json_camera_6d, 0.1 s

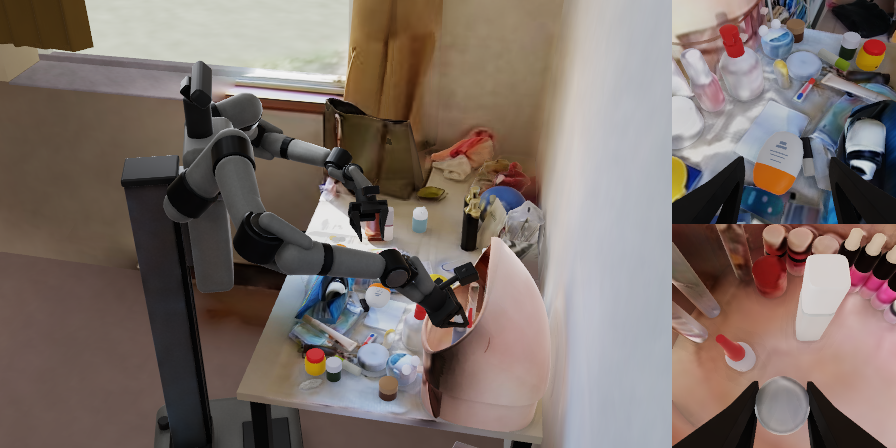R 276 208 1607, 69 50 53, 23 55 -80, 30. L 94 33 1926, 11 89 -45, -99 7 -10, 54. Camera 1287, 0 -83 -56
{"right": {"position": [0.276, 0.208, 1.607], "rotation": [0.692, -0.672, -0.264, 0.227, 0.550, -0.804], "gripper": 0.030}, "left": {"position": [0.094, 0.033, 1.926], "rotation": [0.058, -0.458, -0.887, -0.992, 0.072, -0.102], "gripper": 0.054}}

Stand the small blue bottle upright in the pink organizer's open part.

{"right": {"position": [0.283, 0.210, 1.609], "rotation": [0.687, -0.677, -0.263, 0.237, 0.552, -0.800], "gripper": 0.019}, "left": {"position": [0.095, 0.032, 1.930], "rotation": [0.067, -0.457, -0.887, -0.990, 0.079, -0.116], "gripper": 0.055}}
